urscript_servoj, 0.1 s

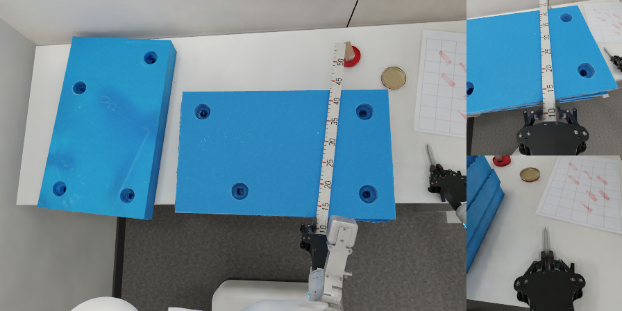R joints 55 52 -96 -54 89 1 6, 588 -422 13, 75 12 -65, 15 -99 -1, 8. L joints -76 0 107 -91 -121 -8 75, 448 -110 143, 69 -10 -72, -15 -99 0, 24. Camera 460 4 894, 19 11 -98, 0 -99 -11
servoj([0.9552, 0.9144, -1.6693, -0.9471, 1.5471, 0.0093, 0.0972]) # right
rq_move(228) # right
servoj([-1.3306, 0.0072, 1.8698, -1.5814, -2.1195, -0.1434, 1.3056]) # left
rq_move(167) # left

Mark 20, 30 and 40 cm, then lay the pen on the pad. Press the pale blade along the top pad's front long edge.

servoj([0.9554, 0.9133, -1.6692, -0.9438, 1.5471, 0.0093, 0.1007]) # right
rq_move(255) # right
servoj([-1.3294, 0.0072, 1.8698, -1.5815, -2.1169, -0.1437, 1.3065]) # left
rq_move(255) # left
